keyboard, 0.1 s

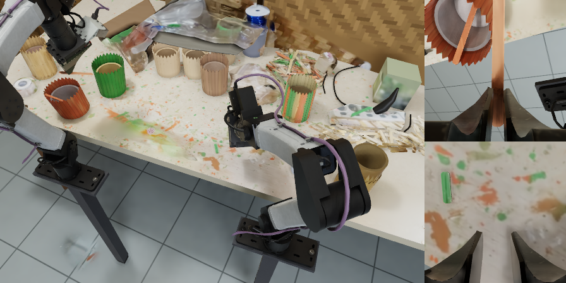R 77 763 606, -9 74 66, 99 2 11, 23. L -408 616 750, 1 95 32, 68 23 -70, 9. Camera 852, 0 79 62, 100 0 0

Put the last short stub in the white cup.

R> a8 f5 w2 i1 q1 z6 L> a11 f1 w6 q1 j1 x9
